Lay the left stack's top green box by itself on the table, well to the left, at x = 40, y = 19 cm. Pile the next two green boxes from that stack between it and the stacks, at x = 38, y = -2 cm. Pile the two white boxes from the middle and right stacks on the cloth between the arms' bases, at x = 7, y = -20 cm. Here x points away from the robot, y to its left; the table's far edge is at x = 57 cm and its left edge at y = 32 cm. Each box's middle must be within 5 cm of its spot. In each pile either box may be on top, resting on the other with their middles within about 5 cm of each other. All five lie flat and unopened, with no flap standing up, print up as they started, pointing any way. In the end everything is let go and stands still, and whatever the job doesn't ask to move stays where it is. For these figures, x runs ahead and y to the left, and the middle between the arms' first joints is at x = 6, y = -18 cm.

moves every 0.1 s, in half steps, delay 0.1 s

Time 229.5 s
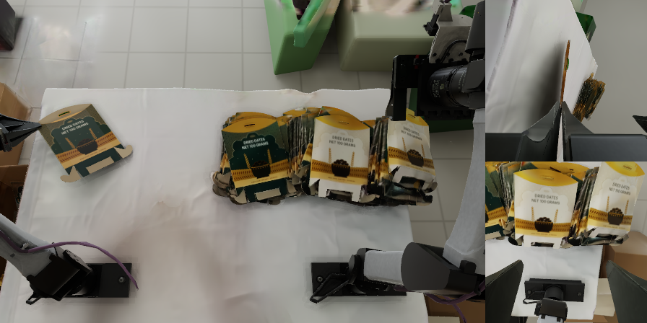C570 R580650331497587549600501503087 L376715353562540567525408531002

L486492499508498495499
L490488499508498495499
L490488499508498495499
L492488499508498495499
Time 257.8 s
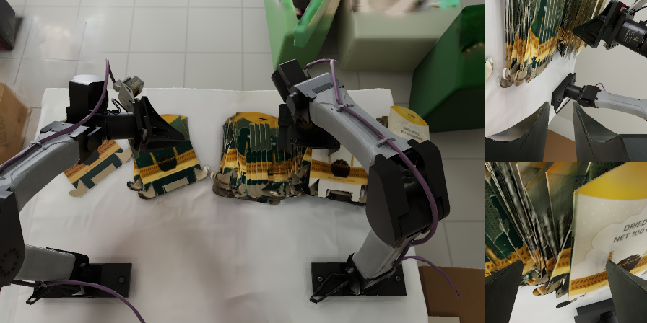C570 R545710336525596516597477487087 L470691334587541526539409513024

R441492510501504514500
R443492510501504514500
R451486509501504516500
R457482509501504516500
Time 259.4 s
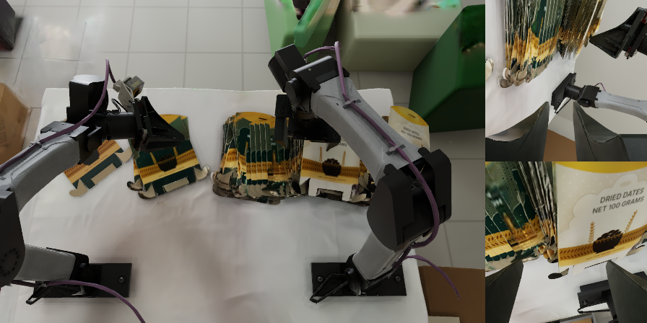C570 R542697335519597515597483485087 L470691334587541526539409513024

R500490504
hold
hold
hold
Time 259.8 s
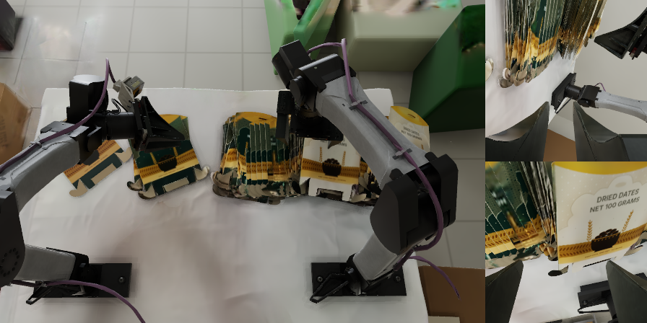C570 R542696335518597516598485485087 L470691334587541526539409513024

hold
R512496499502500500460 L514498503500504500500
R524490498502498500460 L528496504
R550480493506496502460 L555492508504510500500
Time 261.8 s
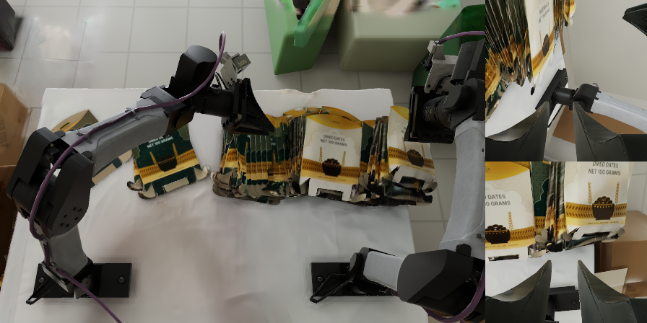C570 R594673330506591541600497492027 L522684337593536501536408487024

R526486504506482506500 L554534524498498504500
R518490505506486506500 L546530527
R517496507504488506500 L540524525
R509504507500490506500 L530520522498494502500
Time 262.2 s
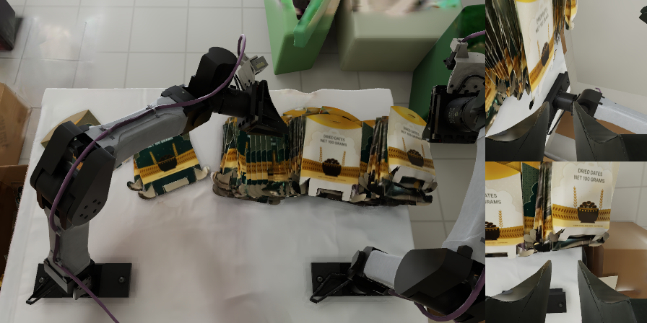C570 R599670329504589546600498496027 L529687337593537499536408486024

R505504510500492506500 L524520522498494502500
R505508510498494506500 L522524523498494502500
R507510510498496506500 L524526522498492504500
R507512510498496506500 L525528520496494504500
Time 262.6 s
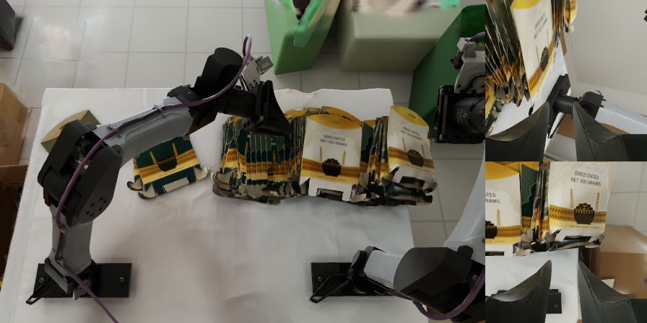C570 R601668329503588547600498498027 L531688338593537498536408485024

R507510508498496506500 L525528518496494504500
R505510510496496506500 L521526521496492502500
R501512510496496506500 L515522521498492502500
R499514510496496506500 L511520519496492504500
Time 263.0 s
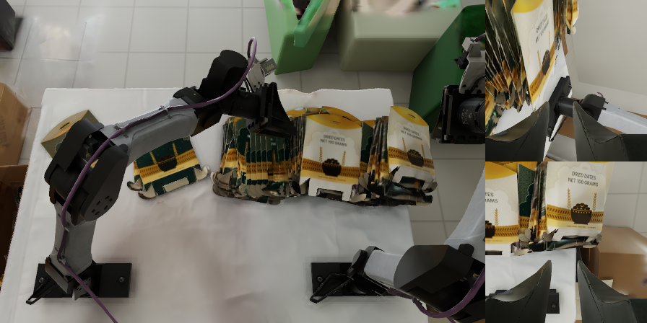C570 R602668329502588548600498499027 L533689338593536498536408485024

R499516508496498506500 L509520517496492504500
R499516508496498506500 L509520517496494504500
R499516508496498506500 L509520517496494504500
R498512506 L509516515496494504500
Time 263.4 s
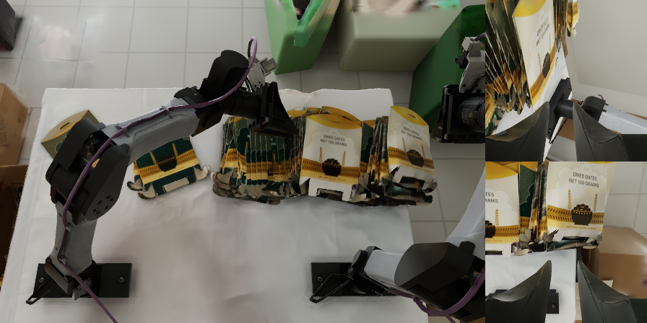C570 R602668329501588547600499500027 L533690339593537499536408485024

R498508504 L505510510
R498504502 L502502504
hold
hold
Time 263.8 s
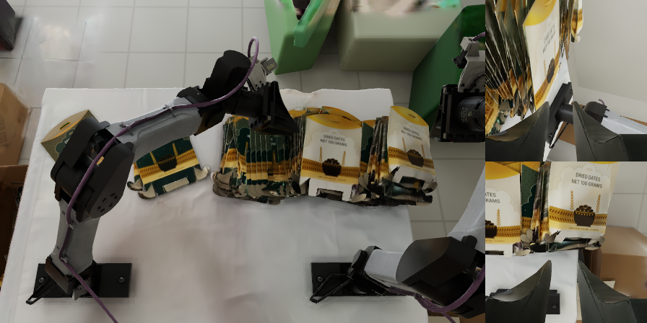C570 R602669330499588547600501500027 L534692340592538501538408487024

hold
L502516502502504494500
L504534504501504488500
L502534500499506490500
L493548490492506495500
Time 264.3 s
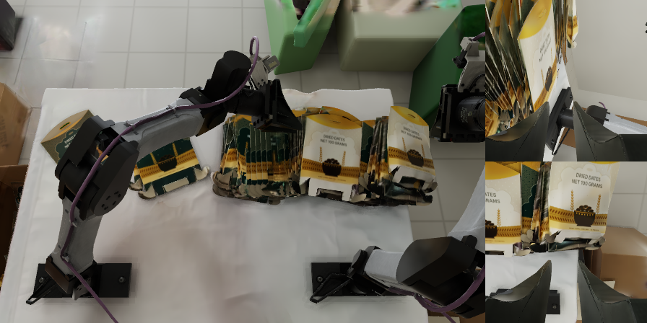C570 R602670330499588547600501500027 L536693342594533502533407483024

L491548489492506495500
L491548489491506493500
L489548489490506495500
L487540487490506499500
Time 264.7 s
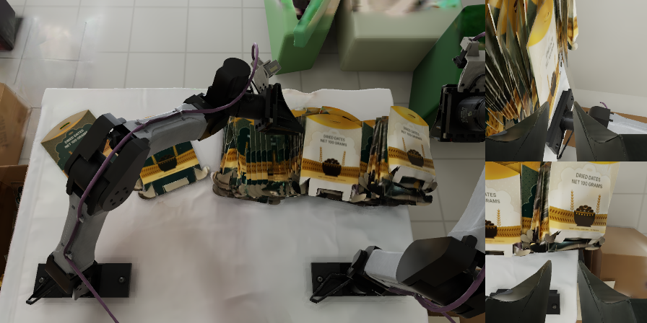C570 R602670330499588547600501500027 L538697342596528501528406482024

L489534487492506501500
L493530488494504500500
L495530490496504500500
L496532494494504500500
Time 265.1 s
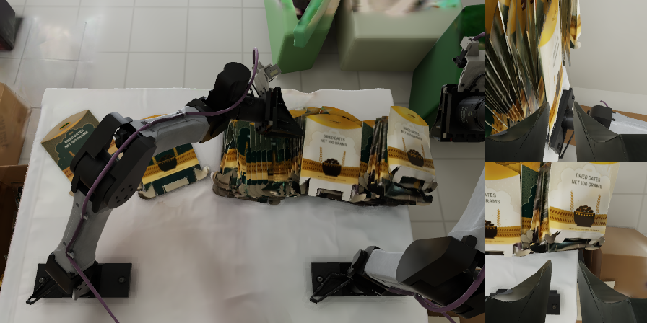C570 R602669330499588547600501500027 L538700342596527500526405484024

L495528492496504500500
L495516492
L495506492
L495502492
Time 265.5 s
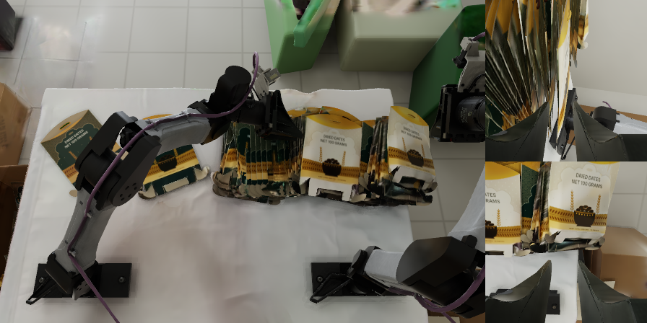C570 R602670330499588547600501500027 L538703342596528499527405485024

L495502492
L495502492
L495504492
L496506494
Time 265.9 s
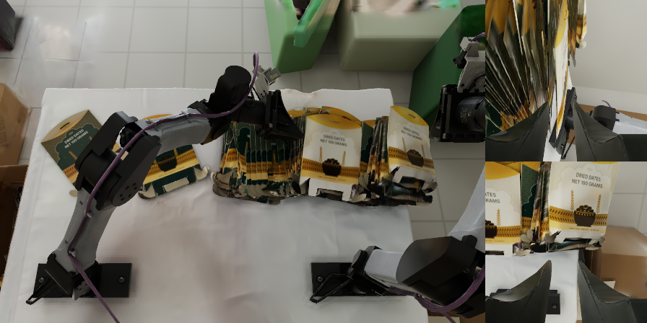C570 R602670330499588547600501500027 L538703342596527498526405484024

L496508496
L496508496
L496508498
L496506500
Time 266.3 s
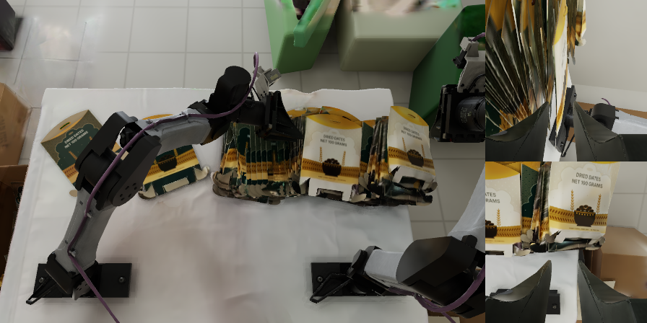C570 R602670330499588547600501500027 L538703341596527497526405485024

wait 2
L504502500
L512504499
L510504501
L516502501
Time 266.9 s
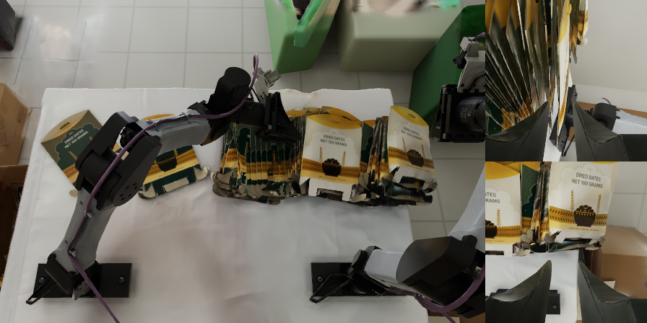C570 R602670330499588547600501500027 L538705341596527497527405486024

L522494502
L522490502
L526486506
L529484510
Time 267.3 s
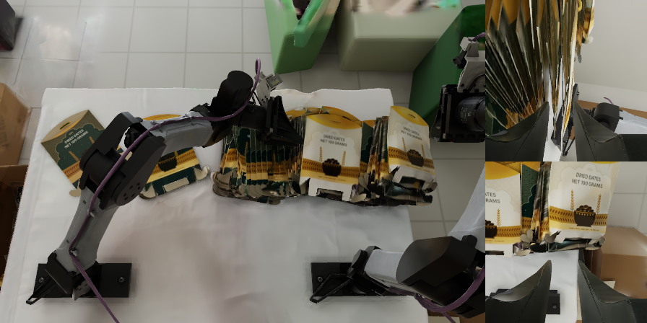C570 R602670330499588547600501500027 L539707340596528496527405487024

L527482510504496498500
L527484510504496498500
L529484510504496498500
L525486510504496498500
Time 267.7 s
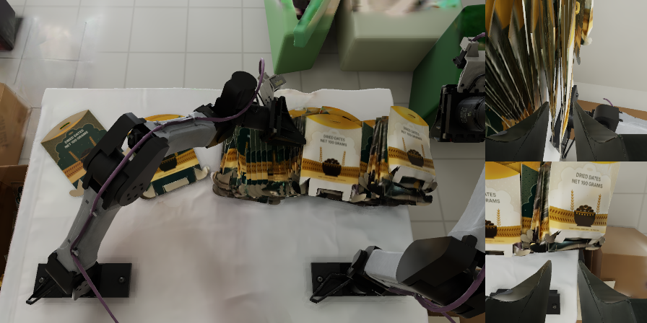C570 R602670330499588547600501500027 L541706340596528496527405487024

L525486510
L527486510504496498500
L527484510504496498500
L521484511504496498500
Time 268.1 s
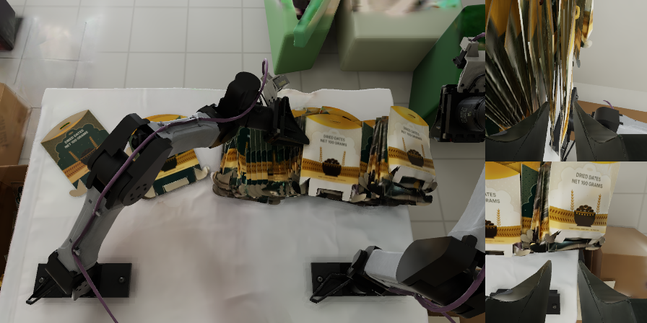C570 R602670330499588547600501500027 L543707339596528496527405487024

L517484511504496498500
L515484513504496498500
L515482513506496498500
L515482511506496498500
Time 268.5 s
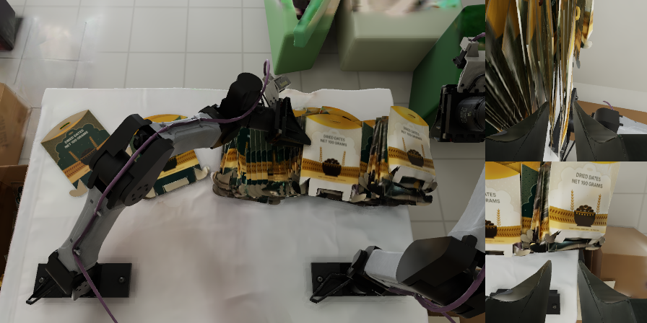C570 R602670330499588547600501500027 L544707340596527496527405487024

L511484507
L506492504
L502496502
L500496502
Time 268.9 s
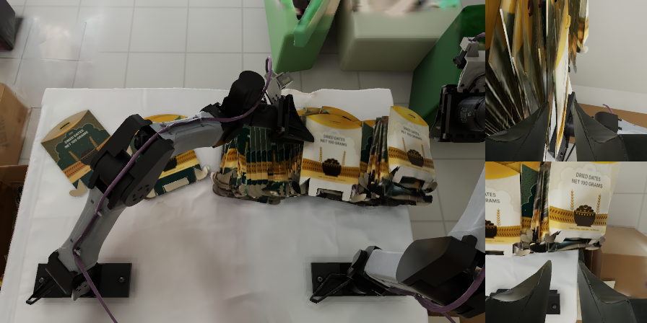C570 R602670330499588547600501500027 L545705341596527497526405485024

hold
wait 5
L500498500500500500476
L500498500500500500476
L500496500500500500491
